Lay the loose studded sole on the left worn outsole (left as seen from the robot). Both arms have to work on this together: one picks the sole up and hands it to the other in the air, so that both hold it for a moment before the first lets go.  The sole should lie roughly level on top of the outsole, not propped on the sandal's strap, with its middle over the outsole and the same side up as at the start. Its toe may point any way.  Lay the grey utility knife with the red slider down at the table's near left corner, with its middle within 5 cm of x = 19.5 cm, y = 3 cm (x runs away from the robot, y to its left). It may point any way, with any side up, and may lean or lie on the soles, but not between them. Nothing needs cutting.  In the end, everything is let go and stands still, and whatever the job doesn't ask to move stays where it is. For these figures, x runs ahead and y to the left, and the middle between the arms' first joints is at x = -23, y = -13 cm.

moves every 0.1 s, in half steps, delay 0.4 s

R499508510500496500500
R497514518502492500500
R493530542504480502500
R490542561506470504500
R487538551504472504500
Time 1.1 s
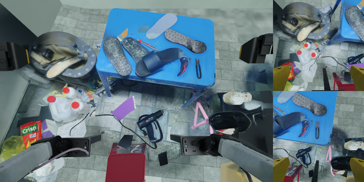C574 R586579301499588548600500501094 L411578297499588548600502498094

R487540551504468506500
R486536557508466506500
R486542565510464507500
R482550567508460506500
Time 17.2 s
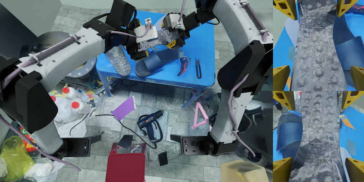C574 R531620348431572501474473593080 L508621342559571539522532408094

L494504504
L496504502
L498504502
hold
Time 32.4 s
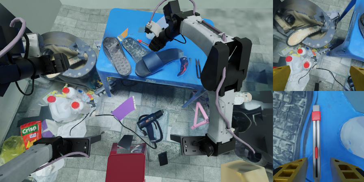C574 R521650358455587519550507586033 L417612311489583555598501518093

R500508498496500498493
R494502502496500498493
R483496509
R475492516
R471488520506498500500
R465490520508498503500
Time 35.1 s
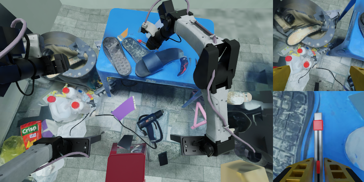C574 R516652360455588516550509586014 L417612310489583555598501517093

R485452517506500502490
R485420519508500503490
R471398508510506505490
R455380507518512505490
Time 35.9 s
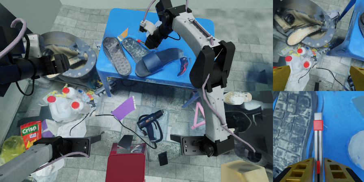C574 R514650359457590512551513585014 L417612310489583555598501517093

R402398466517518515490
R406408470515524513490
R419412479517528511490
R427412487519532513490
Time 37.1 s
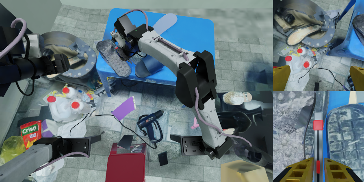C574 R481648342468591527575507566013 L417612310489583555598501517093

R444452500513524511490
R447460507513528509490
R451454513513528511490
R453466509513522511490
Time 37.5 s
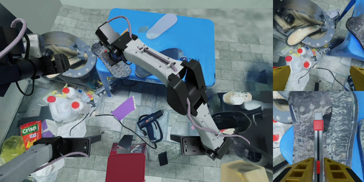C574 R466645333467588533579507561013 L417612310489583555598501517093

R461480508509518511490
R469490508507514508490
R475496508506512506490
R484502507504508504490
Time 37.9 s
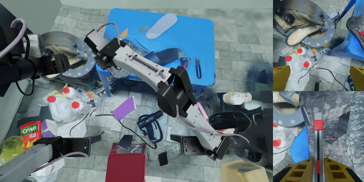C574 R459647331471588537585506553013 L417612310489583555598501517093

R489508509504504504490
R493514510
R496520508
R501526508500502502490
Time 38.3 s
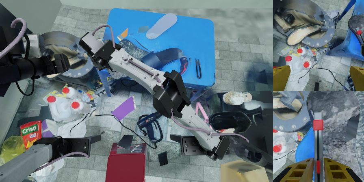C574 R456647331473587541588505547013 L417612310489583555598501517093

R507528508
R511530509496502498490
R511530509
R510530507
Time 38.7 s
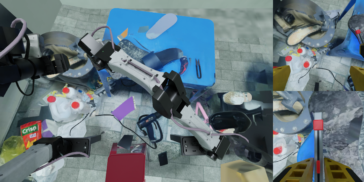C574 R455648332472586543588505547013 L417612310489583555598501517093

R508530506
R508530506
R508530506
R508530504
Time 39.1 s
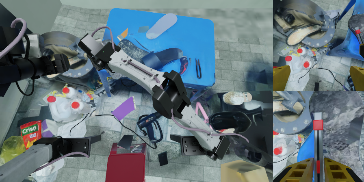C574 R455648332472586543588505547013 L417612310489583555598501517093

R506530504
R508530504
R508526506
R508522506
R508514506
R508504506
R508494506
R506484506
R503466508
R503452510
R499430514505500508490
R495410518511502515490
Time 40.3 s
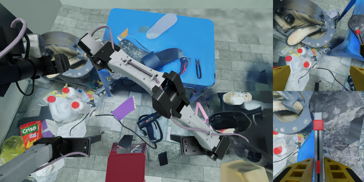C574 R455647332473586542588505547013 L417612310489583555598501517093

R497386518515502519490
R497358516519502523490
R499334518522502527490
R497338522522502527490
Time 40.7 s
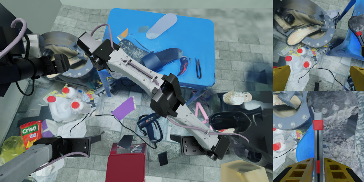C574 R457647330476589539588503547013 L417612310489583555598501517093

R497354522520502525490
R499352522520502525490
R518362527519504521490
R534356538519506521490
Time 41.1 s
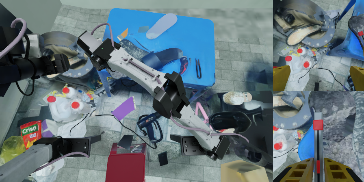C574 R457643330474588540588505548013 L417612310489583555598501517093

R532358538519506521490
R549366553517508519490
R562378558515508515490
R559388552513506513490
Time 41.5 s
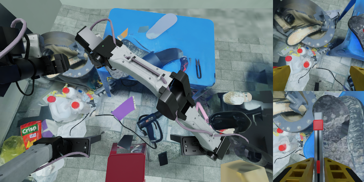C574 R457638329471586541588507548013 L417612310489583555598501517093

R567390554513506511490
R573388553513506509490
R563388546513504509490
R569388550515504509490
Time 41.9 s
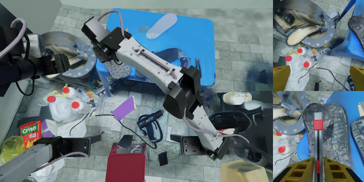C574 R464633335471586542590508544013 L417612310489583555598501517093

R573388551515504509490
R565388544515504509490
R571390543515504509490 L510502503502498500500
R578396541515504509490 L520504505502496500500
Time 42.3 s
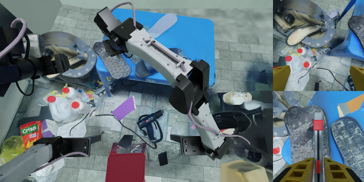C574 R476632342476588541592507539013 L417612310489583555598501517093

R574398537515504509490 L520506505502492500500
R578400539517506511490 L534516508500486502500
R582402539517504511490 L547522513500480504500
R578404537519504509490 L549526513500478504500
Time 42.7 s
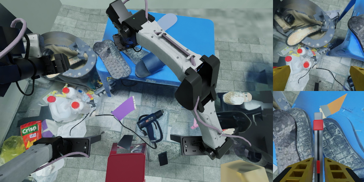C574 R487632346479589540593505536013 L418612311490582556599500517093

R578404539519504509490 L549524517504472504500
R576406537519504509490 L553518521506470506500
R570406535519502509490 L551516523506470506500
R574408535519504509490 L554508529510468505500
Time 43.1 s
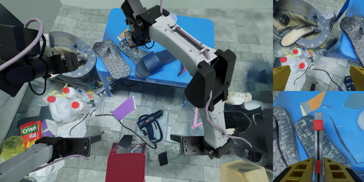C574 R498632349482590538594505533013 L427614312490582556598500518093

R576408537519504509490 L558496536516466503500
R572408535521502509490 L556492536516468503500
R558406534521502509490 L556496534516468505500
R544406527522500507490 L558498534514468505500
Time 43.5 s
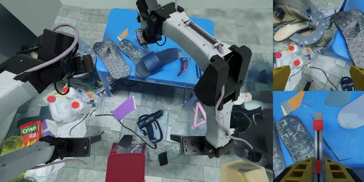C574 R510633353484591537595505529013 L438620314483583553597503525093

R533406524522500507490 L564500534514470505500
R523406519522498507490 L560508532516470503500
R517404519522498507490 L552510529516472503500
R513404519524498508490 L541510525514476503500
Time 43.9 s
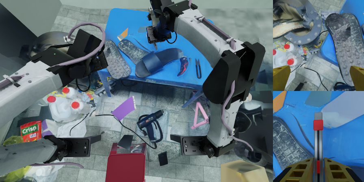C574 R520633356485592537596506526013 L450623318477581553594504535093

R511404517524500508490 L531508524514478505500
R511404517524500508490 L525506522512482505500
R511402519524500508490 L521504519512486505500
R509410519522500507490 L517502517510488505500
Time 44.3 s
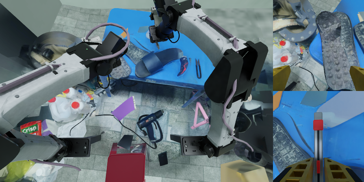C574 R522634356485592537596506527013 L461627321470580553590504544093

R505434512516500505490 L513500515510490505500
R501462510510500505490 L511498515510492505500
R498484506 L509498513508492504500
R498494506 L511498515508492506500
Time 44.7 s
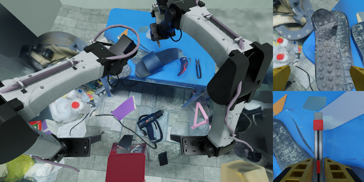C574 R524626357483589542596506527013 L466631323466578552586504550093

R498494504 L513500515508494506500
R498494504 L509498513508494506500
R500496504 L503494510508496506500
R500496502 L501490512508496504500
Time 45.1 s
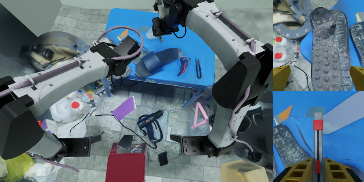C574 R524622358481587545596506527013 L468632323465578552585503552093

R500498502 L501490510508496504500
L501490510506496504500
L501490510506498506500
L499492508506498506500
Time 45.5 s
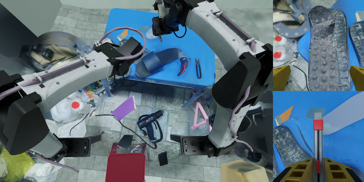C574 R524622358481587545596507528013 L469633324464577552585503553093

L498496504
hold
hold
hold
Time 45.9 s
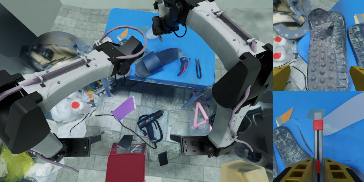C574 R524621359481587546596507528013 L469632325463576554584503554093

hold
hold
hold
L490502503496500498460
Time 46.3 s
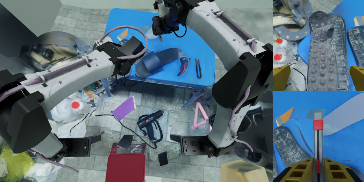C574 R524621359481587546596507528013 L469632325461575554584503555093

L477504509494500496460
L453508517488500493460
L428512524485500489460
L412512524483500487460
L411512516479504487477
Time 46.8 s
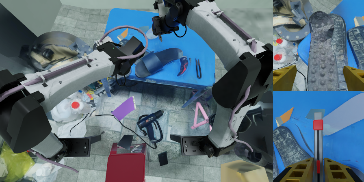C574 R524621359481587546596507528013 L469632325461575554584504555063

L435502508483508487500
L439502508485508485500
L437508508485508485500
L443526506487508485500
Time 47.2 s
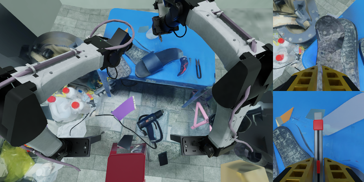C574 R524621359481587546596507528013 L458635331461579548581505558002

L458540501489508487500
L481534491491510491500
L495540486490508493500
L499548486492506496500
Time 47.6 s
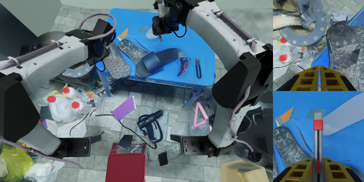C574 R524621359481587546596507528013 L447636335465584542581504559000

L499554486492504496500
L495554484490504497500
L497550482490504497500
L497544484492504497500
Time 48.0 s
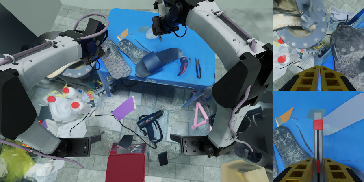C574 R524621359481587546596507528013 L444640336469586541582502557000

L497542486492504497500
L499542484490504497500
L497538482490504497500
L499538484492504497500
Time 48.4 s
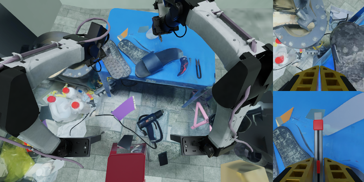C574 R524621359481587546596507528013 L444644337469586542582502557000

L501538484492502497500
L499536482492502497500
L497530482492502497500
L495524484494502498500
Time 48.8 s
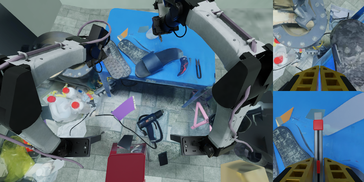C574 R524621359481587546596507528013 L445647337470586541582502557000

L495522484494502498500
L495522484494502498500
L495522482492502497500
L499516486494502498500
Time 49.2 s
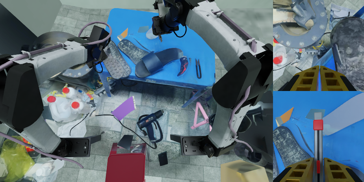C574 R524621359481587546596507528013 L445648337469586541582503557000

L501508492
L500504496
hold
hold
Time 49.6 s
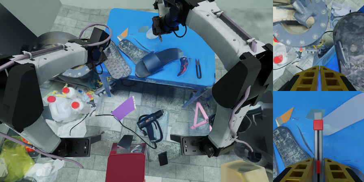C574 R524621359481587546596507528013 L444650336470587539583503556000

hold
L504500504
L508500506
L511500509
L517500513
L519500517
L521500521
L524500526
L528498528
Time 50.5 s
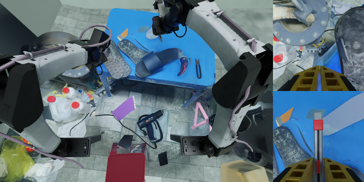C574 R524621359481587546596507528013 L444651335470587538583504556000

L532496528
L536494528504500494500
L540494531506500494500
L544494531508500495500
